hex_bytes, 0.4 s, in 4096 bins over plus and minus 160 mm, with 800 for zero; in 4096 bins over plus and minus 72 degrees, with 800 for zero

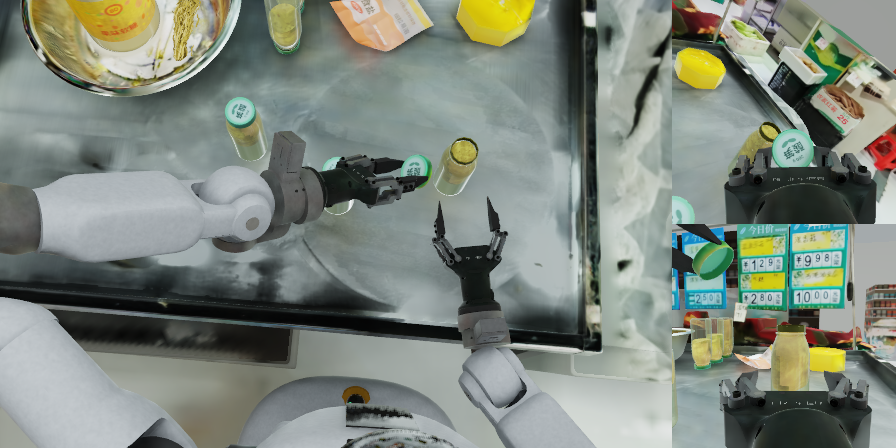R 216 1156 340, -9 1 100, 100 0 9, 80. L 114 1016 348, 83 46 32, 55 -53 -65, 50. Camera 1263, 0 97 25, 100 0 0

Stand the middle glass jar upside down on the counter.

800800800800800800378768779A969756258D0E83
